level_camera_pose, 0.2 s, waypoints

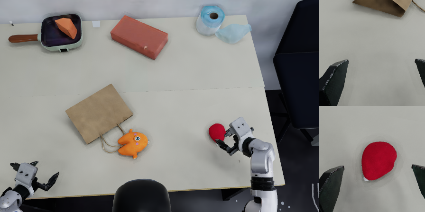R 232 903 328, -45 68 57, 81 5 58, 82. L -392 918 210, 33 56 76, 91 3 -41, 82. Camera 983, -1 90 44, 100 1 0
R558726332455568557581505558082 L402730302533556576591503459082

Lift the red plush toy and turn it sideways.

R558726333457570557582505557082
